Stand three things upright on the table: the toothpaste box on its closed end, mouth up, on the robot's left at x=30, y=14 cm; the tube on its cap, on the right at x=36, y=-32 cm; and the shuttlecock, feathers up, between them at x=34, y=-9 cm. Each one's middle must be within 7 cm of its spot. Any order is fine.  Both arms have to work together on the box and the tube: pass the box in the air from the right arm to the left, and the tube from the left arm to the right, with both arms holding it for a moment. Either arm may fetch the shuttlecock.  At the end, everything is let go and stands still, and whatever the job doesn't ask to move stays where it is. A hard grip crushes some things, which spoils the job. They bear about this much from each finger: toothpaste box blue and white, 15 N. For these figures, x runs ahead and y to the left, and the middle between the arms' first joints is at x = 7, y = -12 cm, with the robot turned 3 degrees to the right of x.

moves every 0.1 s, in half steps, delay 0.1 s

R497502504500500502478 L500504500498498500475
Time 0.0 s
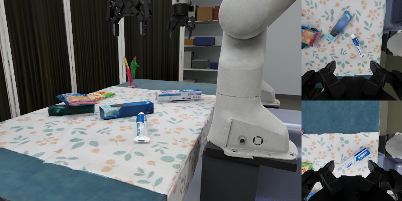C515 R538492546501600500590499455084e644406494 L483491429500600497591498458085e591406382

R495506507498502502478 L502510502498498500475
R485516524493504505479 L503530504492494499476
R477528539487506508493 L505552507486490498491
R464544558482508512500 L507578511480484497500
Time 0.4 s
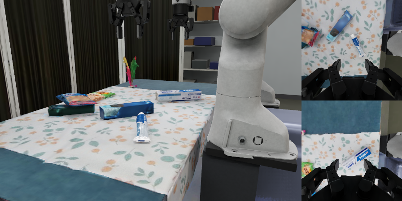C515 R536492549496600499588503454063e642405496 L484494430501600495592497461060e589405384

R457558567476510513500 L507598511476482497500
R455562569476510511500 L503600508474482497500
R452564572476510511500 L503602508474482497500
R448560576476510511500 L501602508474480497500
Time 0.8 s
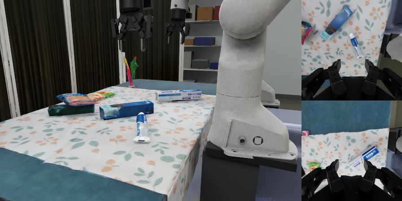C515 R531498557489599490586505449063e635402501 L486505432503599485595493469060e584402388

R445558577476510513500 L503604508472480496500
R456546561481506508500 L499582504478484497500
R454548560483506508500 L501584506478484495500
R447550562480506512500 L501586506478484497500
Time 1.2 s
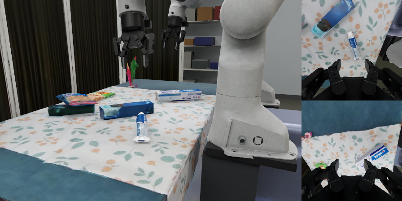C515 R526505566482597481583505444063e624399509 L488517434506597475597488478060e574399395

R443554567478508513500 L501592510476482497500
R456548559483506510500 L498576512480486497500
R455552565485506508500 L498576516480486495500
R449554566485506510500 L496576516480486495500
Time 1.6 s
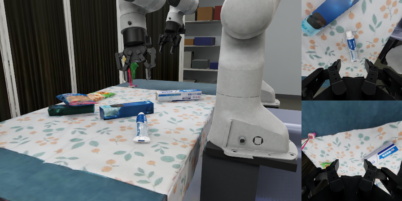C515 R520510574474593473580505440063e613398517 L489528434509593466598486488060e562398401

R444556573482508514500 L496582516480484495500
R456550561485506510500 L494568513484488496500
R455554565485506508500 L494562513486488496500
R453554564481506510500 L494554511488490496500
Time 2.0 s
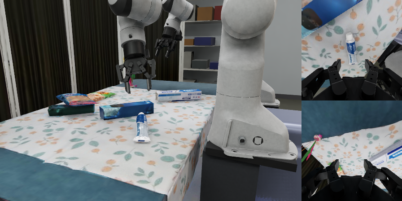C515 R513517584464588468575507435063e599400525 L490538436514590458599483496060e549399407

R448556570478506513500 L494552511488490498500
R460548561483504510500 L495540509490492499500
R461554567483504510500 L497532508492494499500
R457554569480506512500 L495524505494496499500
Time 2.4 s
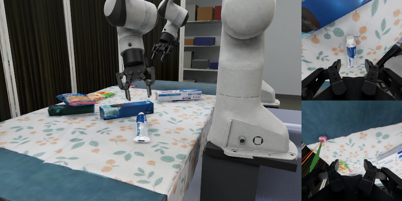C515 R508522591459583463573506432063e588404531 L490543437516588456598482501060e542400409

R450556574478506515500 L496520503
R461548563484504512500 L496516503
R459554565484504512500 L496512501
R453554566482506516500 L496512501
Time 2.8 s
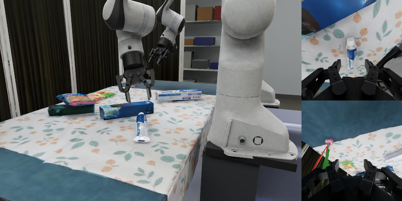C515 R503528601451576458569504427063e577412540 L490544437517588455598482502060e540401410

R446556572478508517500 L496510501
R456548559482504514500 L496510501
R454556558482504514500 L496510501
R446560557482506516500 L496510501
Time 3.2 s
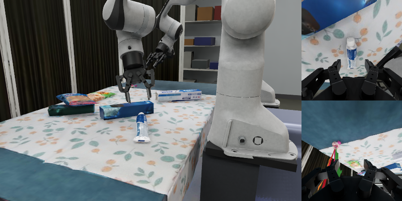C515 R498533609445570454566502425063e571419548 L490544437517588455598482502060e539401410

R440558555481506518500 L498510502
R440562544484504516500 L498510502
R443562533486502514500 L498508502
R447556521488502513500 L498506500
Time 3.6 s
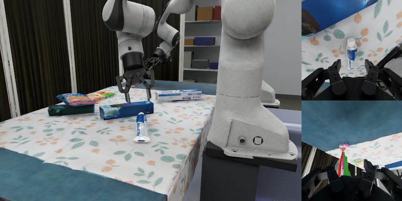C515 R490542615438562452562500422063e566429556 L490545437516587454598482502060e538401411

R456542514490500511500 L498504500
R461532507493500509500
R467524504495500507500
R472520500495500505500
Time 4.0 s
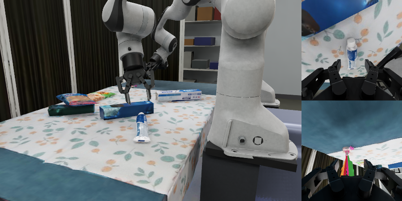C515 R485546615437560450562500421063e563435559 L490545437516587454598482502060e538401411

R476520499495500505500
R478520499495502505500
R482520500
R482522500
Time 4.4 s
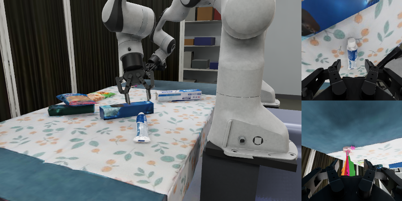C515 R483548614437559449562499422063e562436560 L489545437517587454598482502060e538402411

R482522500
R483518504
R487516506
R489514509
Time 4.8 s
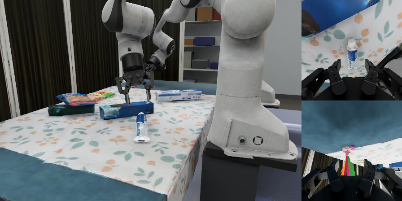C515 R482548613437558449562499422063e562437560 L489545437517587454598482502060e537402411

R491514509
R491514509
R491514509
R493514507
R495510505
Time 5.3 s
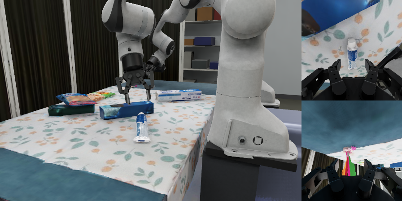C515 R481549613436558449561499421063e562438560 L489545437517587454598482502060e537402411

R497504504
hold
hold
hold
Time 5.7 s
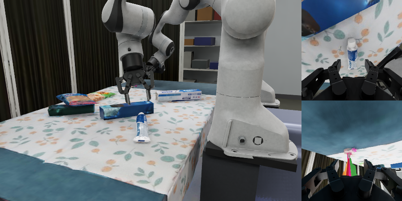C515 R480550614435557450561499421063e561439561 L489545437517587454598482502060e537402411

hold
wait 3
R499500496
R499502496
R493508493
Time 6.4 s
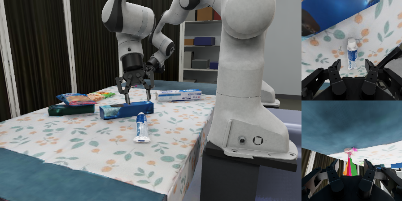C515 R480550614435557449561500421063e561439561 L489545437517587454598482502060e537402411

R487512490
R478522485
R470530482
R462538479
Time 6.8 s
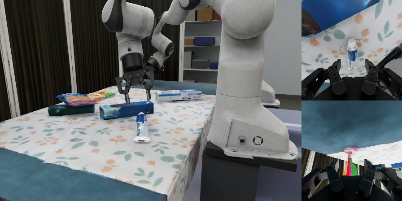C515 R478551612435556449561500421063e560440561 L489545437517587454598482502060e537402411

R458542478
R464536483
R468534486
R473528490
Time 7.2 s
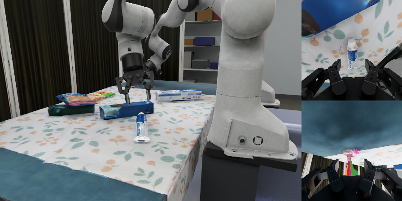C515 R472556609435556449561500421063e558443561 L489545437517587454598482502060e537402411

R475524493
R479520493
R484516496
R484516496
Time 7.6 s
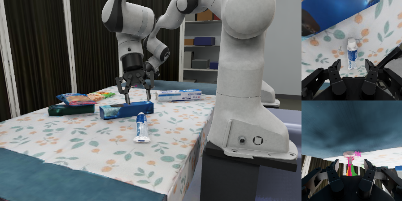C515 R470558607435556449561500421063e557445561 L489545437517587454598482502060e537402411

R484516496
R483518494
R485516494
R486516496
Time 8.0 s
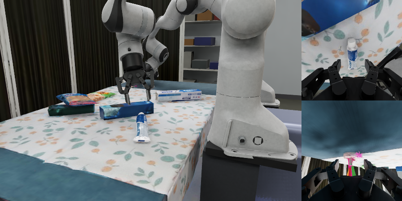C515 R468560606435556449561500421063e556446561 L489545437517587454598482502060e537402411

R490512499
R492510499
R494508501
R494508499
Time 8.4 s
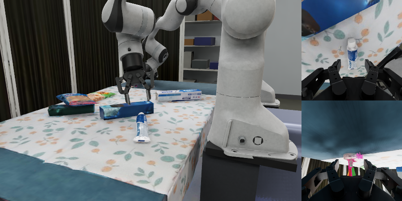C515 R467560606435556449561500421063e556447561 L489545437517587454598482502060e537402411

R494508499
R494508499
R494508499
R494508499
R494508499
R498506500
hold
R501500504
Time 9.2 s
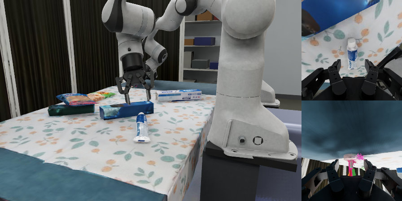C515 R467561606435557449562500421063e555447561 L489545437517587454598482502060e537402411

R503500504
R503498504
R503500504
R503500504
R503500504
R503500504
R503500504
R504500503
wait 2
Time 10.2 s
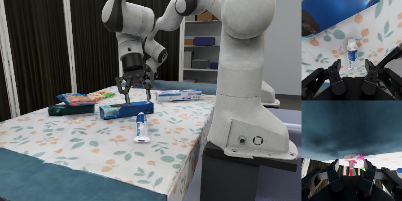C515 R467561607435557450561501421063e555447561 L489545437516587454598482502060e537402411

hold
hold
R500498498498500498460
R500498498500500498460
R500498498500500500460
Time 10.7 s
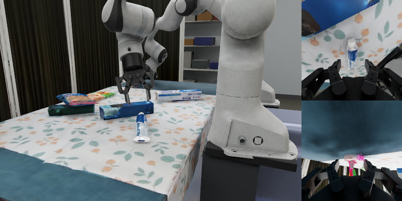C515 R467561606435557450561500421041e555447560 L489545437516587454598483502060e538402411

R500498500500498500460
R502498500500500500465
R502498500500500500465
R502498500500500500465
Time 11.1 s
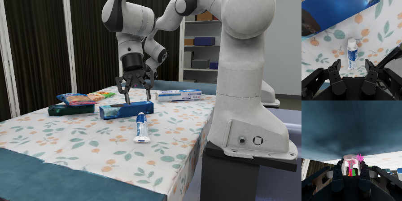C515 R467561606435558450561500421035e555447560 L489545437516587454598483502060e538402411

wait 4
R502494498
R503488496
R503464492
R506442489
R509406475
R519380460
R535376432498494498490
